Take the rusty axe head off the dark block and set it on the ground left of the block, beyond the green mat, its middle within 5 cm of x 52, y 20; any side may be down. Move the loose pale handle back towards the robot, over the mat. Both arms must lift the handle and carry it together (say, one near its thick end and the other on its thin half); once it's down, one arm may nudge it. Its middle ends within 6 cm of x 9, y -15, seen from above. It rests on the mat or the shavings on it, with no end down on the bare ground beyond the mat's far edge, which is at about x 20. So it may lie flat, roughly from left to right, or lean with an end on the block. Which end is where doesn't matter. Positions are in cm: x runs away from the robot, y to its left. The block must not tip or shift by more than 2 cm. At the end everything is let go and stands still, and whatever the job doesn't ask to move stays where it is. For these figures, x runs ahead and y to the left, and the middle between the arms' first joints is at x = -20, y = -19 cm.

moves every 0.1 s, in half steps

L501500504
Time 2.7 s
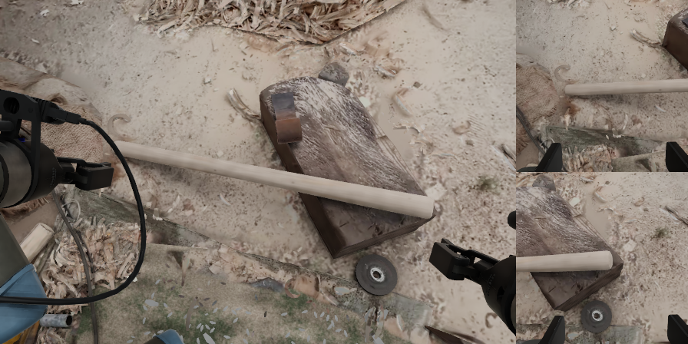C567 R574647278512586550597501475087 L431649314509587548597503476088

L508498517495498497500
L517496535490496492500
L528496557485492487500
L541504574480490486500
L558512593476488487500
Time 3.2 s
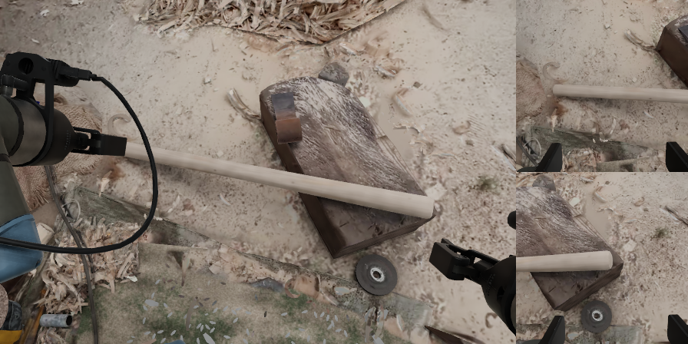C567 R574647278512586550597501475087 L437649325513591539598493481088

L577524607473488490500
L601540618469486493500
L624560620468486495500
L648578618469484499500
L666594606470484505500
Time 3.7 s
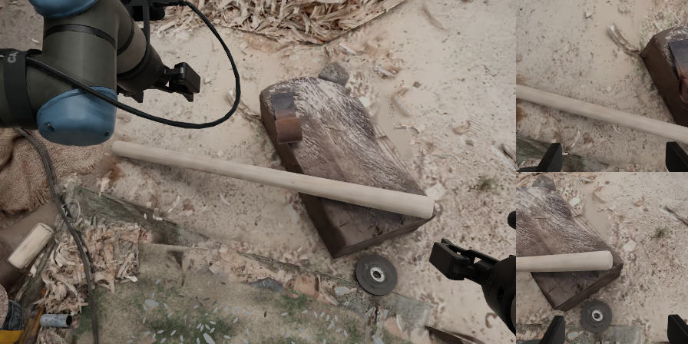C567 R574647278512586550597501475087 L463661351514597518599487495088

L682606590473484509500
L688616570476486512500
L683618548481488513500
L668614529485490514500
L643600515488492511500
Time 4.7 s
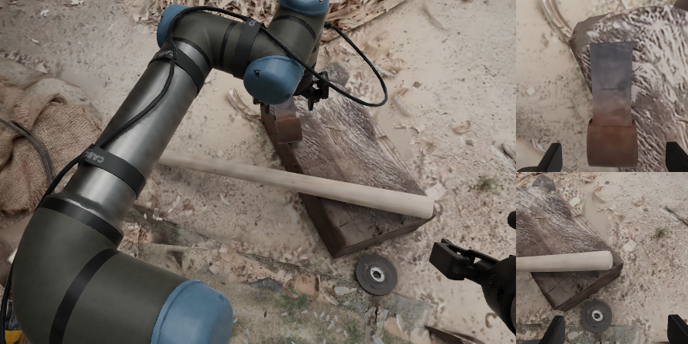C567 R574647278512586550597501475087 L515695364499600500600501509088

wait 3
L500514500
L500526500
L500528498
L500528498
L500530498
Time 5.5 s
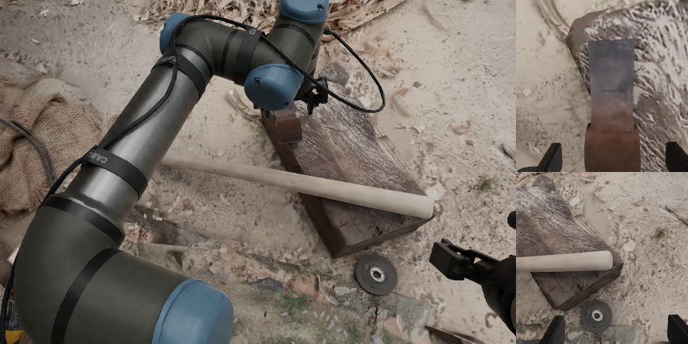C567 R574647278512586550597501475087 L515699364499600500600501509088

L500528500
L500528500
L500530500
L500528498
L500528498
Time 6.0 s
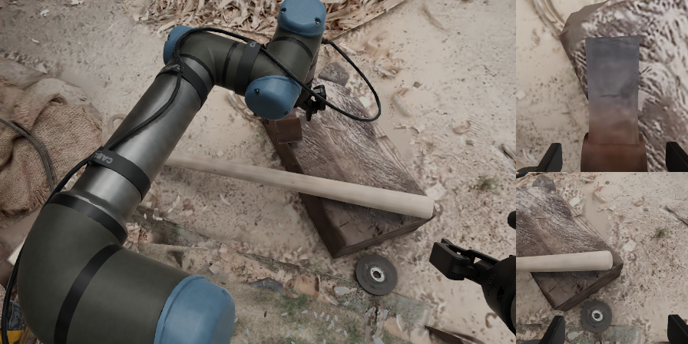C567 R574647278512586550597501475087 L515706364499600500600501509088

L500530498
L500528500
L500520500
L500514500
L500512498
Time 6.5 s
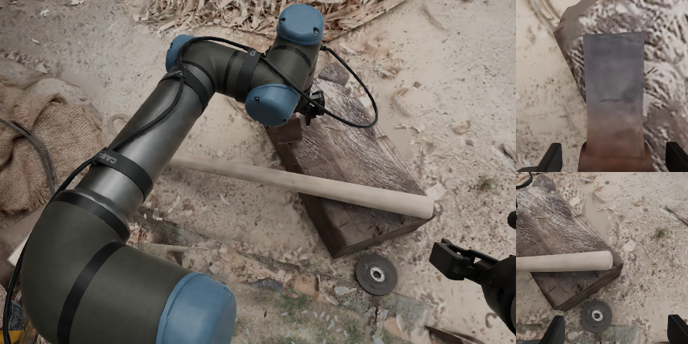C567 R574647278512586550597501475087 L515711364499600500600501509088

L500508500
L500504500500500500460
L500502500500500500460
L500500500502500500460
L500500500502500500460
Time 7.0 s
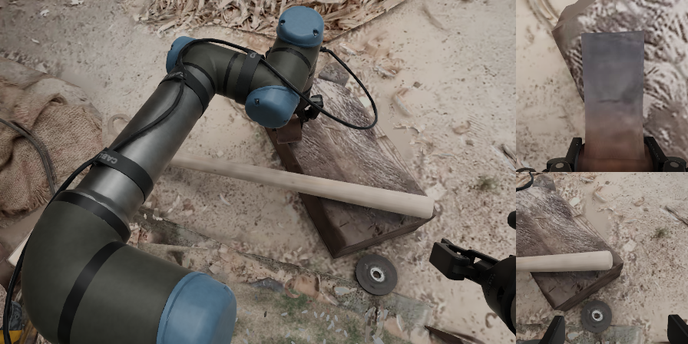C567 R574647278512586550597501475087 L515712364500600500600500509057

L500502500500500500460
L500502500500500500460
L500502500500500500460
hold
hold
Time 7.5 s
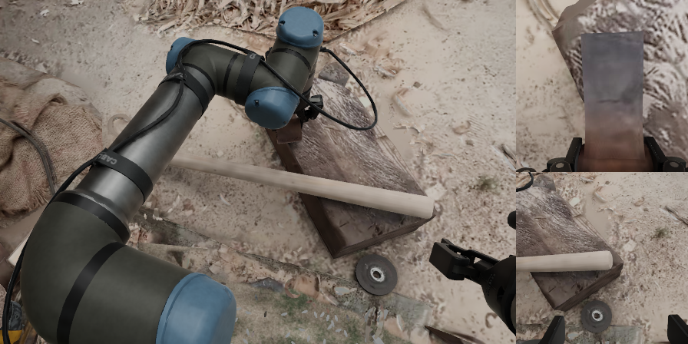C567 R574647278512586550597501475087 L515712364500600501600500509056

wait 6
L500496500
L500490500
L500476500
L500462500
L500442500
L500432500
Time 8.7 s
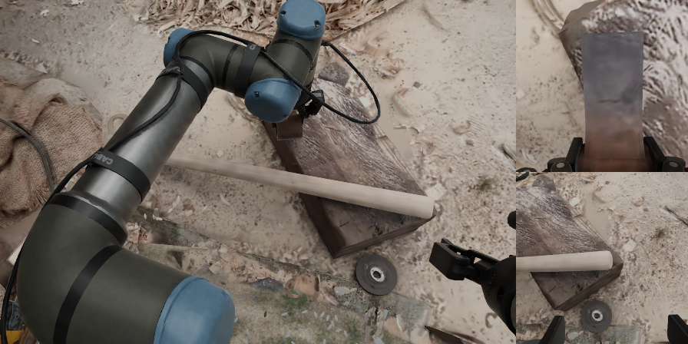C567 R574647278512586550597501475087 L515705363499600500600501509056

L500426502
L500426502
L500450502
L500476500
L500494500
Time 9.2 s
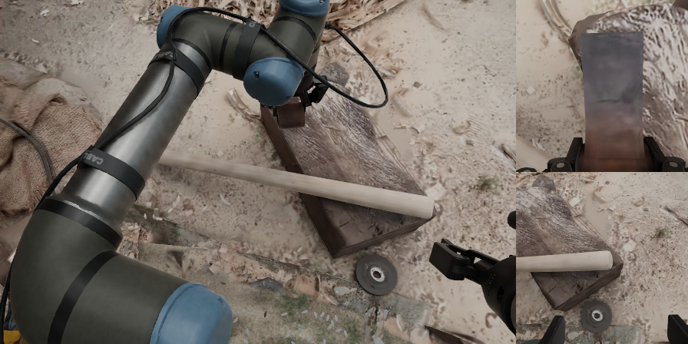C567 R574647278512586550597501475087 L515695364499600500600501509056

L500496500
L500494500
L500494500
L500494500
L500494502
L481508517500496500490
L430544560500484500490
L354594612500468500490
L280640644500454500490
L338600597500468500490
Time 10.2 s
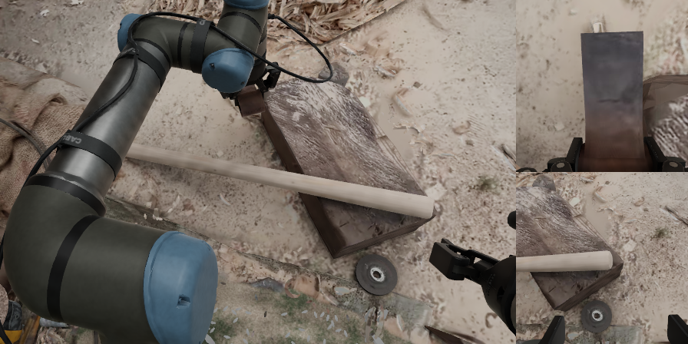C567 R574647278512586550597501475087 L488712382499600500596501529056

L313610587500464500490
L280624578500458498490
L302610567500462500490
L323598541500468500490
L344586526500472500490
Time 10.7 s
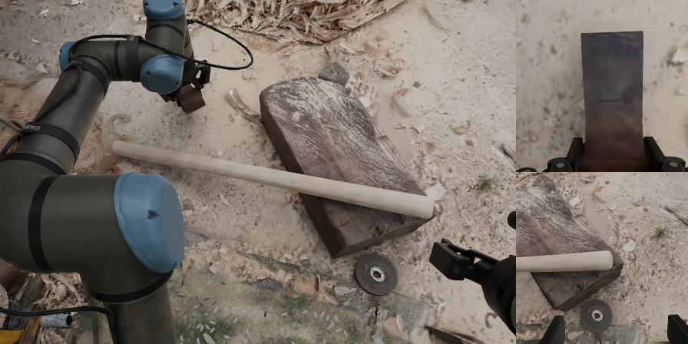C567 R574647278512586550597501475087 L448734396499600500585500553056

L332588522500472500490
L428540507500488500490
L484510502
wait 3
L500502500
L500504500
L500506500
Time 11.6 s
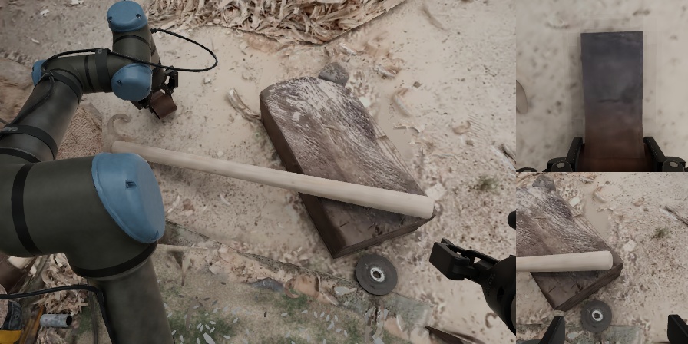C567 R574647278512586550597501475087 L433743398499600500580501560056

L500506500
L500506500
L500506500
L500508500
L500508498
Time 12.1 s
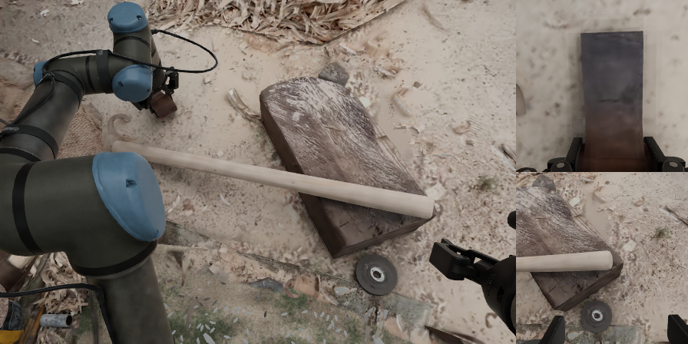C567 R574647278512586550597501475087 L433744398499600500580500560056

L500508498
L500506500
L500506500
L500506500
L500506500
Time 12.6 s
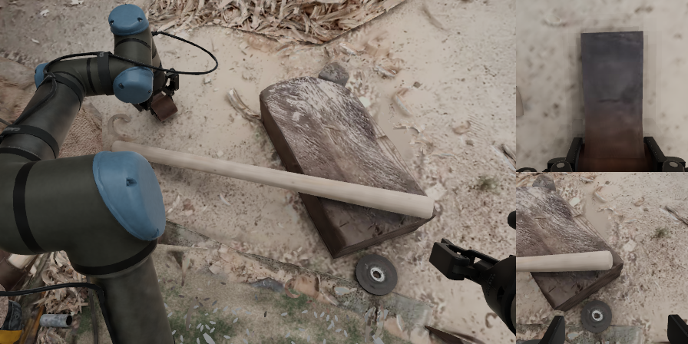C567 R574647278512586550597501475087 L433745398499600500580500560056

L500508500
L500508500
L500508500
L500500500
hold
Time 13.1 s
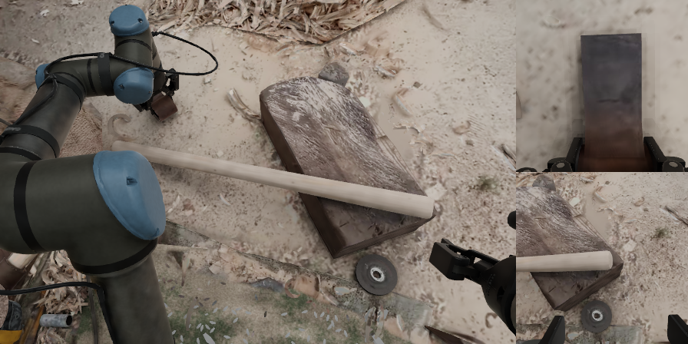C567 R574647278512586550597501475087 L433746398499600500580501560056

hold
hold
hold
L500500502500500500533
L500500502500500500533
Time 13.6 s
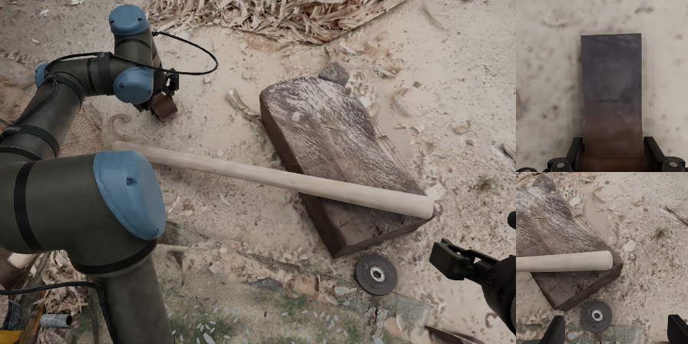C567 R574647278512586550597501475087 L433745398499600500580500560060

L500500500500500500533
L500502498500500500523
L500484498500500500510
L500464498
L500436498
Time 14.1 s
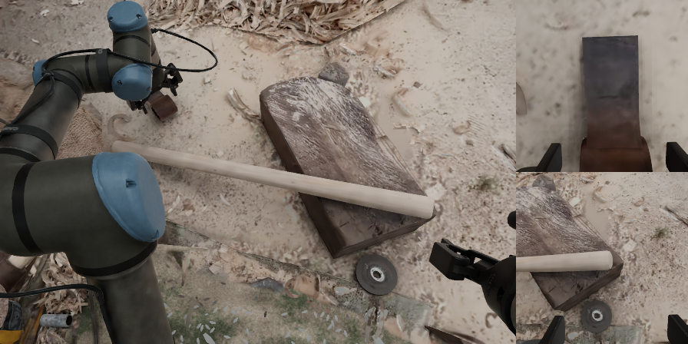C567 R574647278512586550597501475087 L433742398499600500580501560088

L500422500
L500444500
L500474498
hold
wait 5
L502494483499492496500
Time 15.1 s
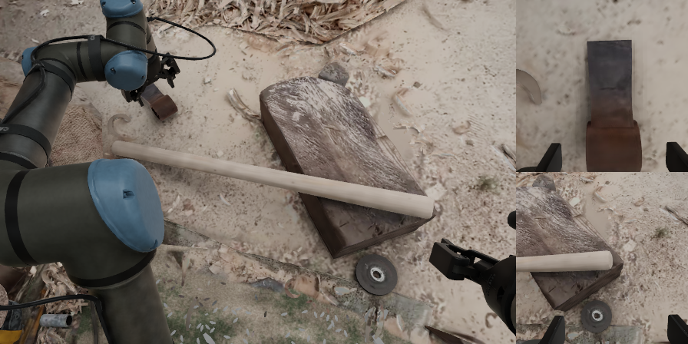C567 R574647278512586550597501475087 L433733398500600500580500561088

L507480435495474489500
L517464374489448478500
L528454327481430472500
L539456314478424470500
L539464332479432474500
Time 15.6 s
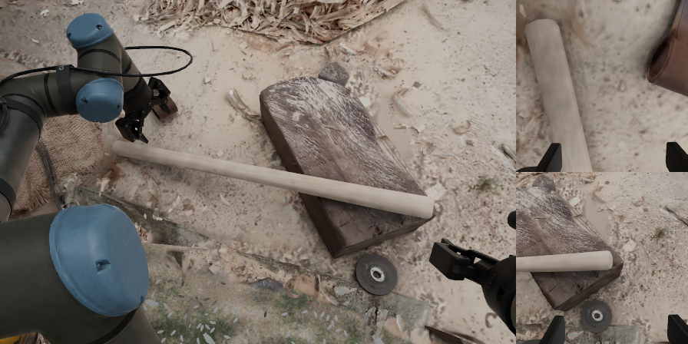C567 R574647278512586550597501475087 L438726370517598493550497586088

L531476383486454483500
L514490447492478492500
L505498486498494499500
hold
hold
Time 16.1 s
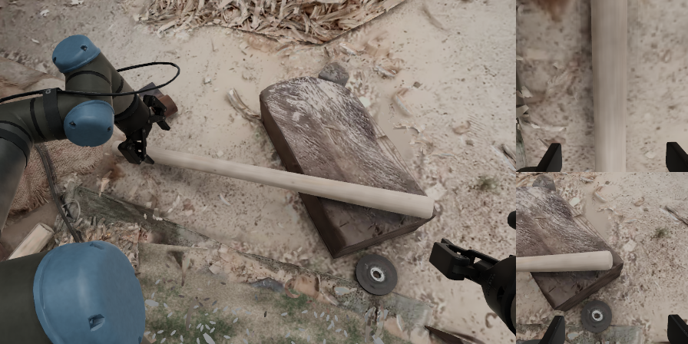C567 R574647278512586550597501475087 L442723356526596491532500595088

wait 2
R500500502
R499504504499506502500
R498506511497512505500
R498510517496518507500
R499514523494522510500
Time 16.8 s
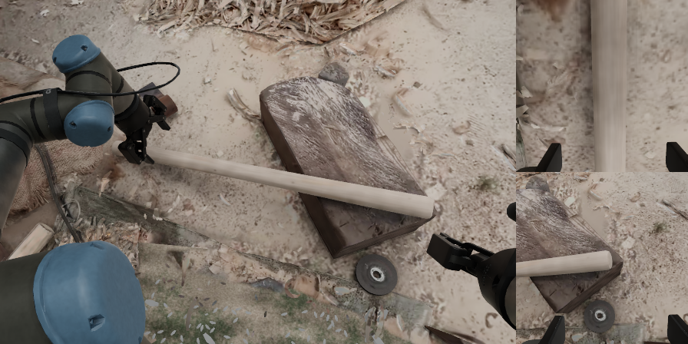C567 R574648280513587547595503468087 L442723356525596491531500595088

R498520527493528512500
R497522530491534514500
R496526534489538515500
R496528536489542515500
R495532540489544513500
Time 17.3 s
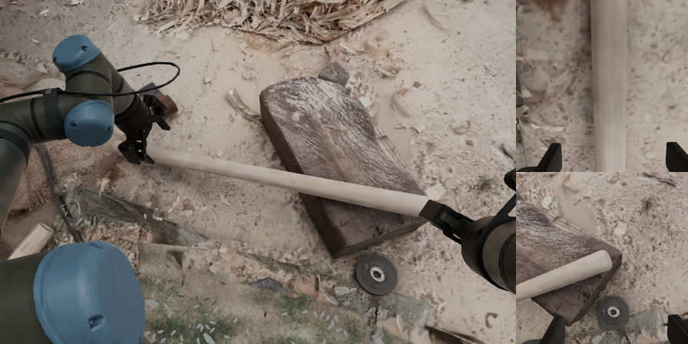C567 R573654287515592536581510442087 L442723356525596491531500595088

R493534541489548513500
R492538543489550513500
R492540543488552511500
R492542543490554509500
R492544543489556507500
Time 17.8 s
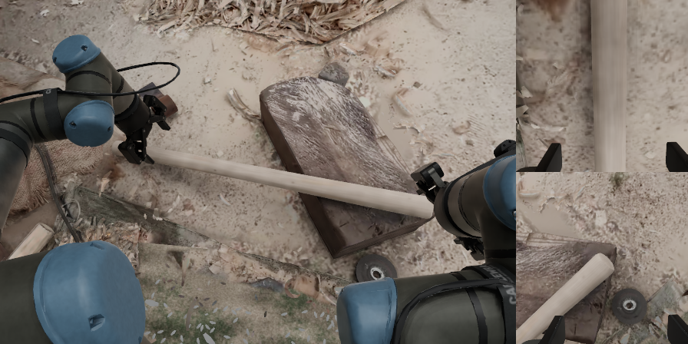C567 R571663297519596521549510414087 L442723356525596491531500595088

R492546543491556506500
R490546542491554504500
R489546540492552502500
R491546537492550500500
R490546535491550498500
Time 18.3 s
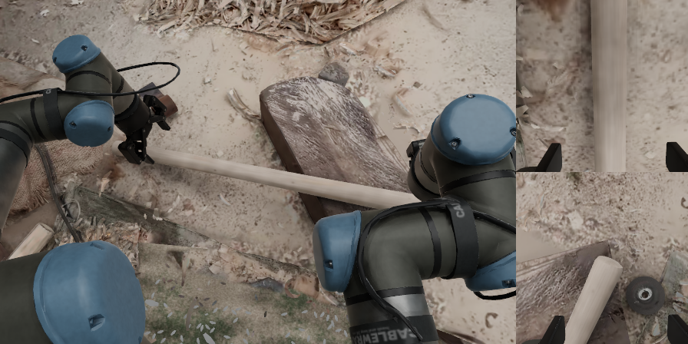C567 R569672305522597508513505401087 L442723356525596491531500595088

R491544531493546498500
R491540529495542495500
R492538525497538495500
R491534523495534495500
R492530518497530497500
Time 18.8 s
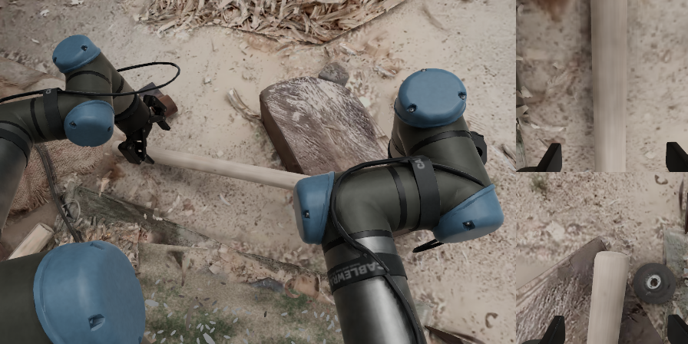C567 R567682312525597494478500403087 L442723356525596491531500595088

R494524516497522497500
R497518511499516496500
R498510509500510498500
R499504504
hold
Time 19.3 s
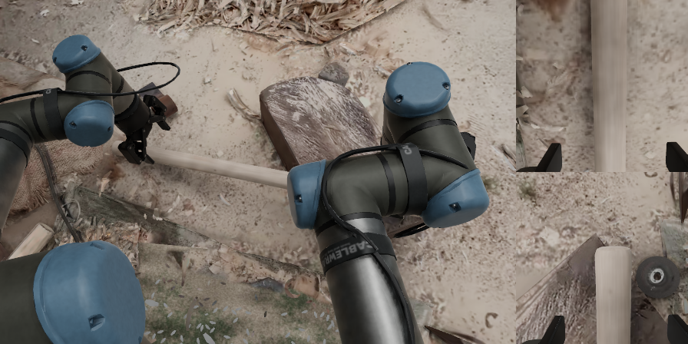C567 R566685314526596491468500405087 L442723356525596491531500595088

hold
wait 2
R504512499500500500491 L502512500500500500491
R505524497500500500491 L505522497500500500491
R509532494498500500491 L507532496500500500492
R509532494 L509530494
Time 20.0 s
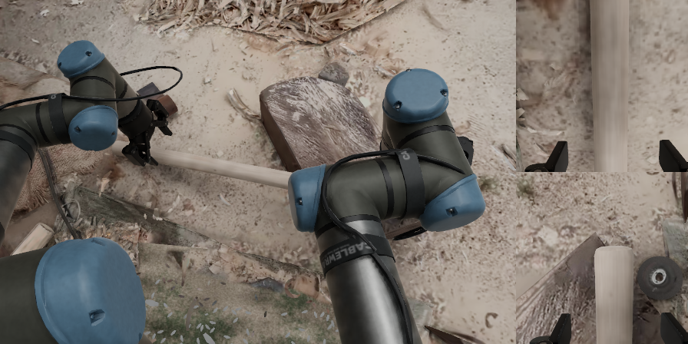C567 R567689314526596491468500405078 L442727355525596491532500595079

R511532493 L509532496
R509534494 L509530494
R509534494 L507530496
R509534496 L507530494
R511532493 L509532496
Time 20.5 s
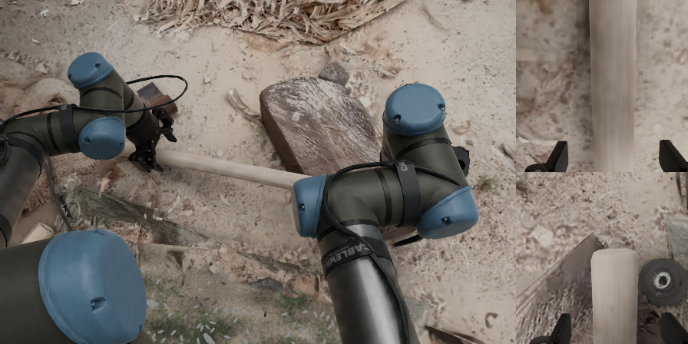C567 R569696313526596491468500405078 L444734354525596491532500595079

R509524496 L507524496
R507518496 L506516499
R504512499500500500460 L504508499500500500460
R503510497500500500460 L504508499500500500460
R503504497500500500460 L501504498500500500460
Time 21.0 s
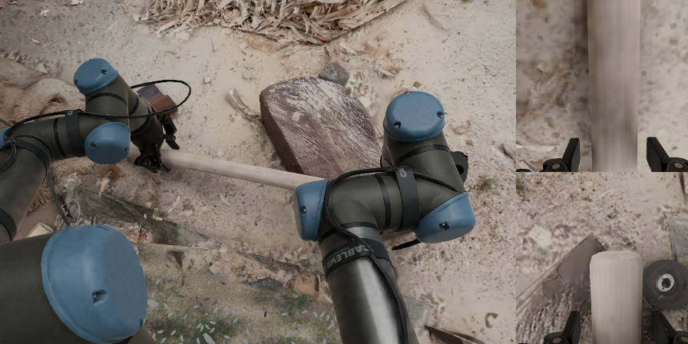C567 R570699313526596491468500405056 L445737354525596492532500595053

R501502498500500498460 L500502498500500500460
R501502498500500498460 L500500498500500500460
R501502498500500500461 L500500500500500500465
R501502498500498500461 L500500500500500500465
R500502498500500500462 L500500500500500500465
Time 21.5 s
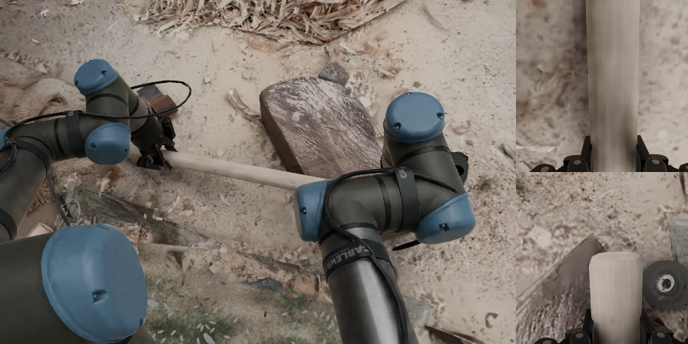C567 R570699313526596491468500405038 L445737354525596491532500595036

R501486496 L500486498
R501470494 L499472496
R499452478 L496454476
R497446462500498500490 L494448458500498498490
R495444448 L491446438
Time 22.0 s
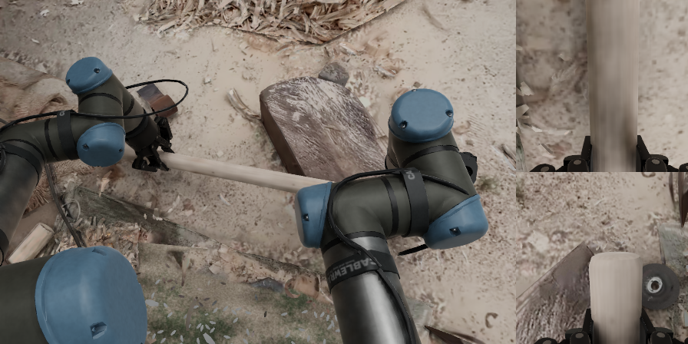C567 R569692308526596491468500405038 L445730349526596491531501595036

R495446444500496498490 L493450436
R495454448 L492456442
R497458453 L494460448500498500490
R500476473 L497476470
R501490487 L497488486
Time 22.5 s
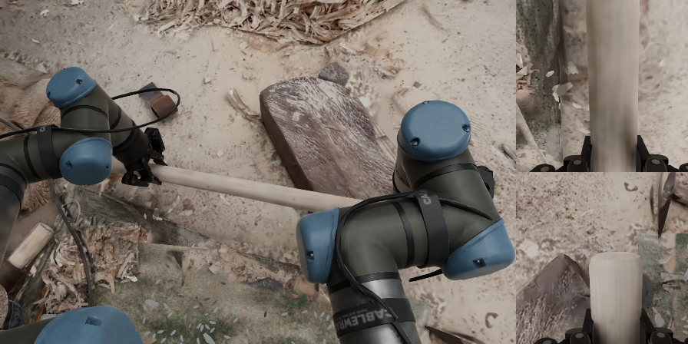C567 R569683299527596491470500405038 L444721338526596491530501595036

hold
hold
R501506487 L498500490
R501514479500498502490 L495502479500498502490
R499518471 L493502471
R500518473501498504490 L491500471503498503490
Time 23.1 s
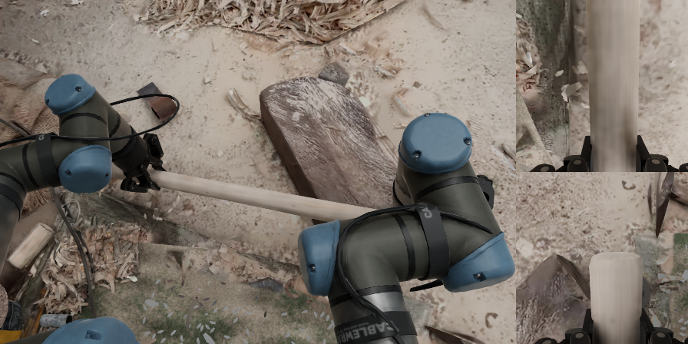C567 R569685295526596492470500405038 L443722334525596491529501596036

R500516475 L494500475
R500518475501498504490 L494500475503500503490
R500518473 L494500475501500504490
R501520471501498504490 L493500473
R502518473501500504490 L493500473501498504490
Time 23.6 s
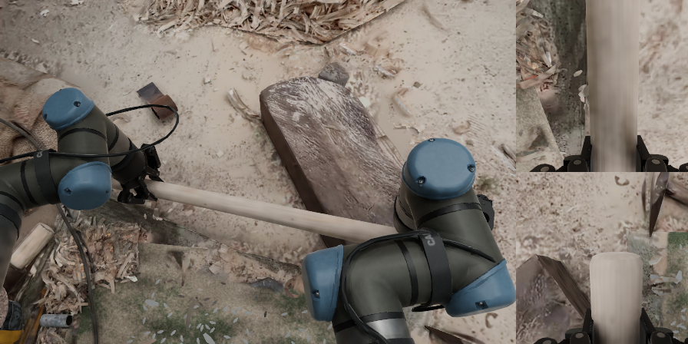C567 R568689290524597492471499404038 L442722328523597492529501596036

R501516477 L494502477
R501516477503500503490 L494502477503498503490
R500518475 L494502475503500503490
R500522473501498504490 L493502473
R500520473501498504490 L493502473501500504490
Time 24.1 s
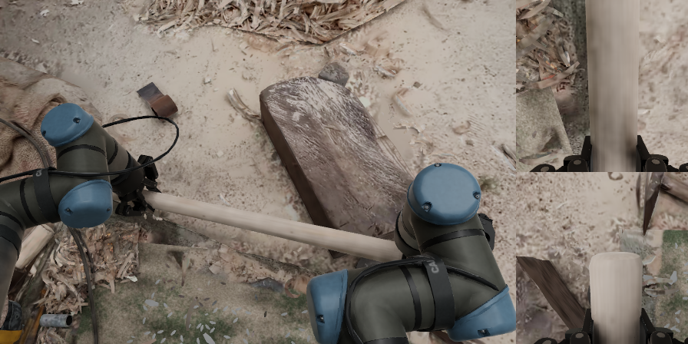C567 R568693285522597493471500404038 L441723322521598494528500596036

R501518477 L494502477
R501518477501500504490 L494500477501498504490
R501520477 L494502477501498504490
R500524475501500504490 L494502475503498505490
R500522475501498504490 L494504475
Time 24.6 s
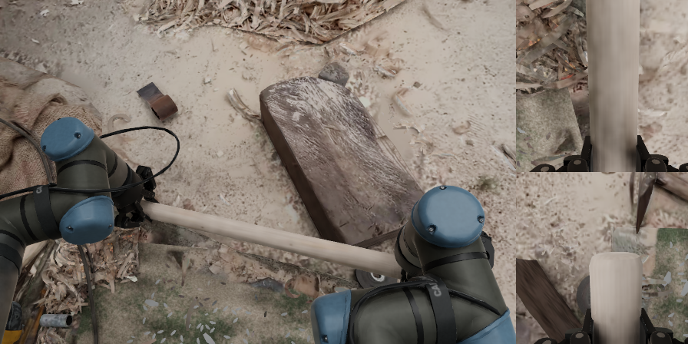C567 R568698279519598494472499404038 L439724316518598495527500596036

R501520477 L495502479
R501520477501500504490 L495504479501500504490
R501522477 L495504479
R501524477503500503490 L494504475501500506490
R501524477503498503490 L494504477
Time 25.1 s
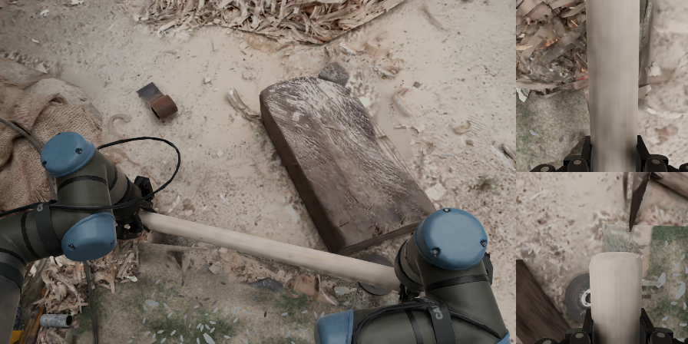C567 R568703274516599495473500404038 L438725311515599495527500596036

R499522480 L495504479501498504490
R500520482501498504490 L495506481
R502522481 L495504481501498504490
R501526479501500504490 L495506479503500503490
R501528477501500504490 L495506479503500505490
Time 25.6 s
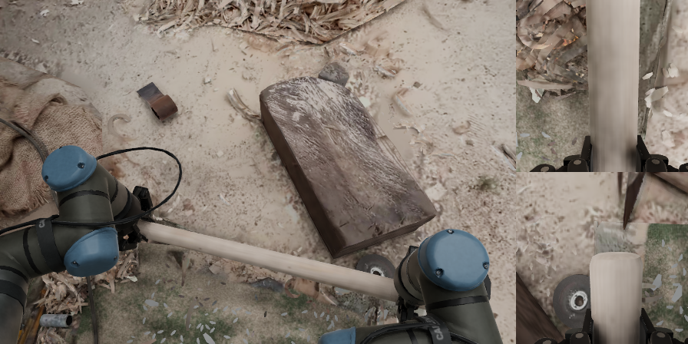C567 R568709270513599496473500404038 L437727306513599496526500596036

R500524482 L496506483
R500524484501500504490 L496506484501500504490
R500524484 L496506484
R500528482501500504490 L495508481501498504490
R500528482501498504490 L495508481501498504490
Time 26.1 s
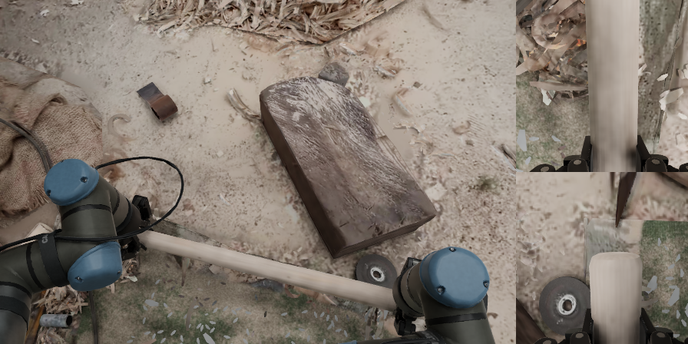C567 R568714266510599497474500404038 L437728302510599497526500597036

R500526484 L496508484
R501526485501498504490 L497508486501500504490
R501526485 L497508486
R501530485501500506490 L496510484501500506490
R501530485 L497510486
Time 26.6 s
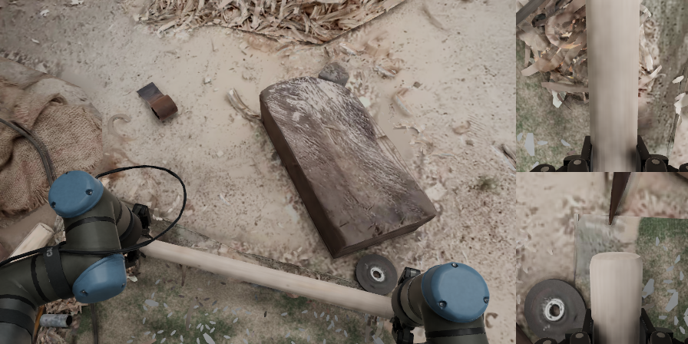C567 R568721263507600498474500403038 L436731298507600497526501597036

R501526487 L497508488503500503490
R501526485500500502490 L497508488503500503490
R501528485 L497510486
R498532484501500504490 L496512484501500504490
R499530486501498504490 L496512484501498504490
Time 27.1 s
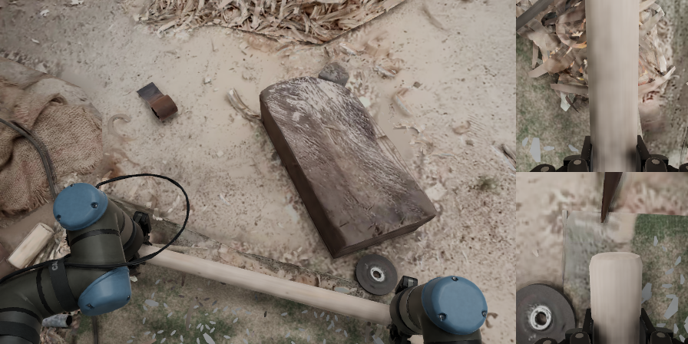C567 R567727260505600498474500403038 L435733295504600499525500597036

R501526485 L497510488
R501526487501500504490 L499510488501498504490
R501526487 L500510490
R499528488 L497510488
R500524490500498502490 L498510490500500502490
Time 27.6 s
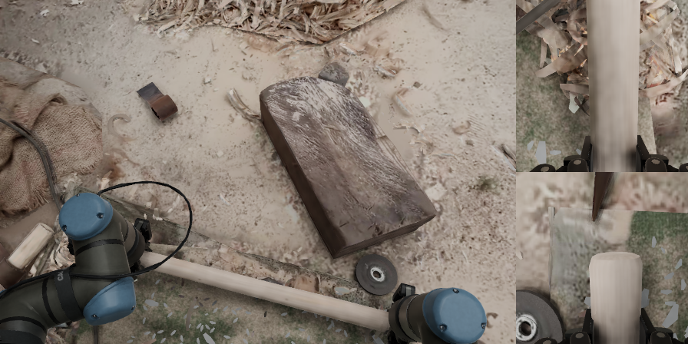C567 R567732258503600499474500403038 L435736292502600499525500597036

R500522490 L498508490
R500518490 L498508492501500504490
R500516492500500502490 L499506494
R501514494 L499506496
R501514494 L499504496
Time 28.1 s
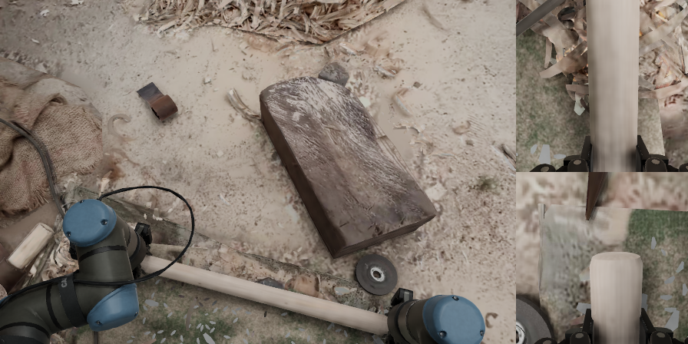C567 R567736257501600500475500403038 L435737290501600499525501597036

R501514494 L499504496
R499514494 L499504496500500502490
R499512496500500502490 L499506496
R499510496 L499506496
R501510496 L499504496
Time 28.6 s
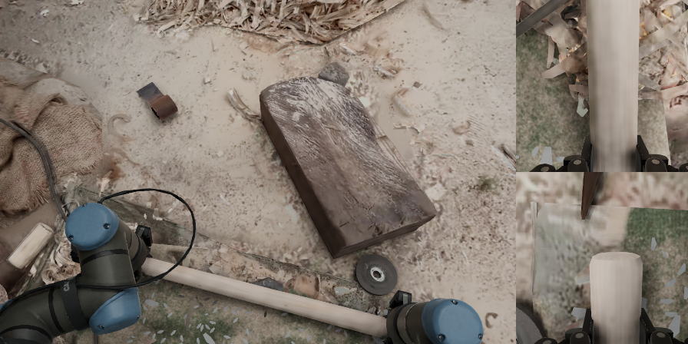C567 R567739256500600500475500403038 L435739289500600499525501597036

R499510496 L500504498
R499508496 L500504498
R501508496
R501506496 L500502498502500501490
R501506496 L500502498
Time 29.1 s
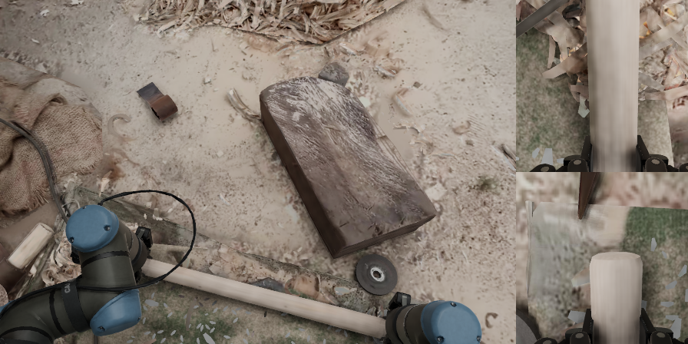C567 R567740255500600500475500403038 L435739289499600500525500597036

R499506496 L500502498
R499508496 L500502498
R499508496499500502490
R501506498 L500502498
R501506498 L500502498
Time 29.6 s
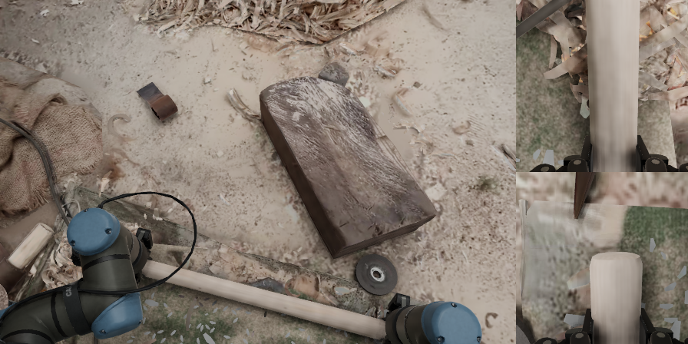C567 R567741255499600499475499403038 L435740288499600500525500597036

R501504498 L500504498
R500506498
R499506496
R500504498
hold
